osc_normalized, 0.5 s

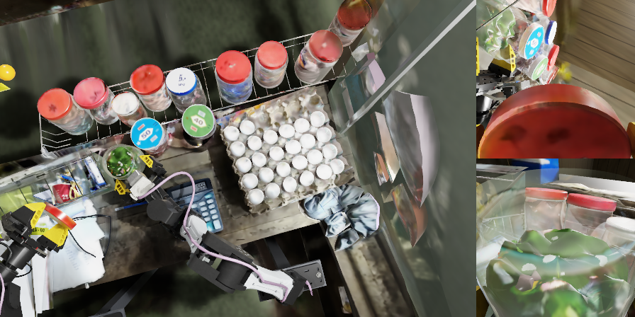R 442 69 75, 84 51 -17, 52 -85 1, 91. L 364 232 273, 63 -68 -38, 55 5 83, 90. Camera 350 -231 1235, 4 -1 -100, -24 -97 0

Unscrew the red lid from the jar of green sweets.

[0.001, 0.002, -0.005, 0.000, 0.000, 0.000, -0.08, -0.001, 0.002, -0.002, -0.005, 0.003, -0.001, -0.04]
